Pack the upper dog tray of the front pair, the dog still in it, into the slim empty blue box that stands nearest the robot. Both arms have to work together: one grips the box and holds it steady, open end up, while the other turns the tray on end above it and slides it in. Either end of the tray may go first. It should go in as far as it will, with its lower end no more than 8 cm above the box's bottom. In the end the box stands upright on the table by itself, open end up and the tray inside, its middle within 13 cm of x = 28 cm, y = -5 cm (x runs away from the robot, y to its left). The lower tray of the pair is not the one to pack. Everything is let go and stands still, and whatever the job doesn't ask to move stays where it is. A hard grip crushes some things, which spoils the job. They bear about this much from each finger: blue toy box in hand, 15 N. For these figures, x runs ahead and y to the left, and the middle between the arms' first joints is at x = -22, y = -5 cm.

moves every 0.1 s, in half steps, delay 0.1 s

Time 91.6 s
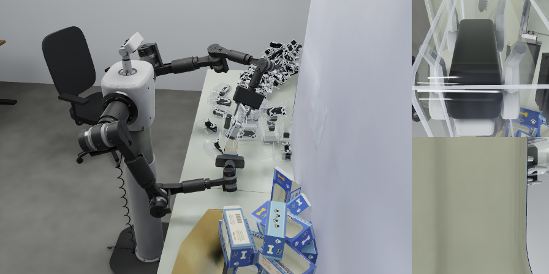C535 R540803643509538592400500509069e452795558 L550746651464588470593534490054e518693735

L504504500
L504504500
L504504500
L504504500
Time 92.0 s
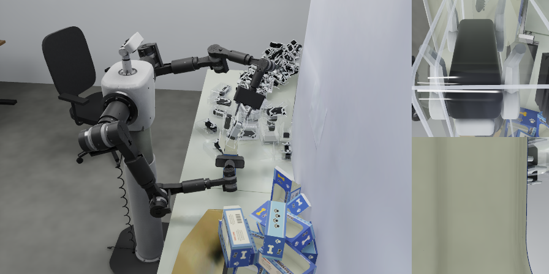C535 R540803643509538592400500509069e452795558 L551747651464588469593534490054e518693735

L504504500
L502504500500502500490
L502504500
L504504500
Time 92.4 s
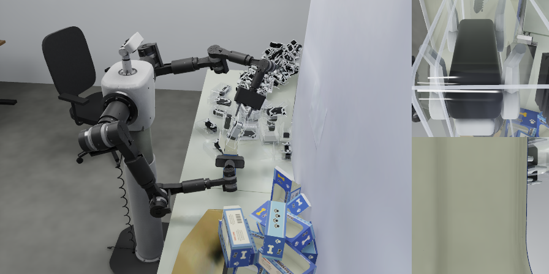C535 R540803643509538592400500509069e452795558 L552747651464588470593534490054e518694734

L504502500
L502504500
L502506500
L502506500
